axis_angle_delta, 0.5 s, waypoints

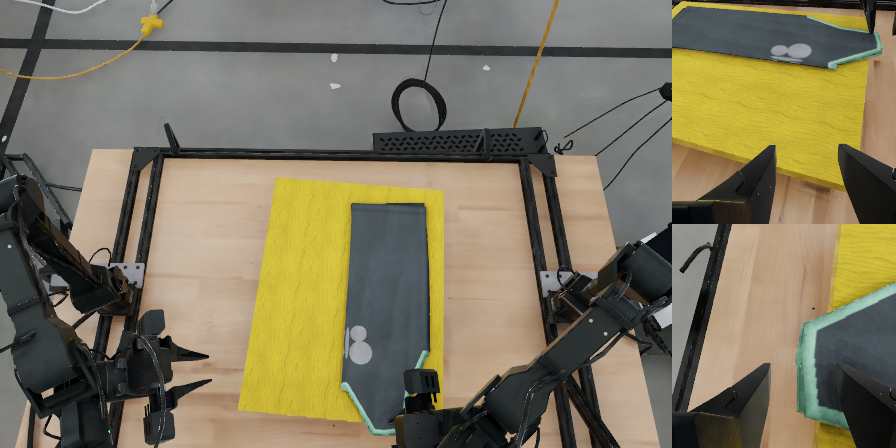R -248 -96 126, -4 62 -78, 100 9 2, 34. L -165 218 227, 22 -81 -55, -97 -24 -3, 33. Camera -286 8 1040, 42 1 -91, 2 -100 0

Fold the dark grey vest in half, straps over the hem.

right position: 0.0 0.1 -0.3; rotation: -0.82 -0.48 0.31 0.1; gripper: 3.0
left rotation: -0.83 -0.54 0.16 0.1; gripper: 3.4
